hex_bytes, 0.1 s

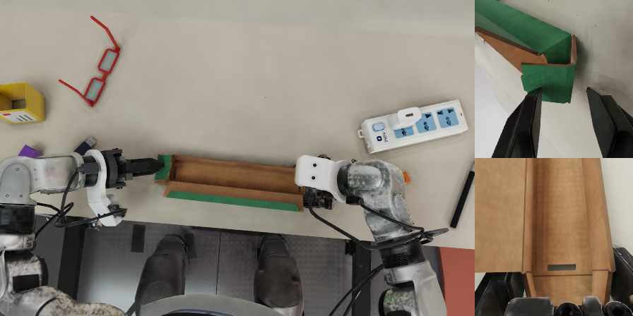R 101 840 117, -68 73 6, 12 2 99, 51. L -148 813 143, 73 65 19, -67 74 6, 35. Camera 852, 0 98 19, 100 0 0

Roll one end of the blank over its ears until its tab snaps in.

80080080080080080079D8147C3845800800800905
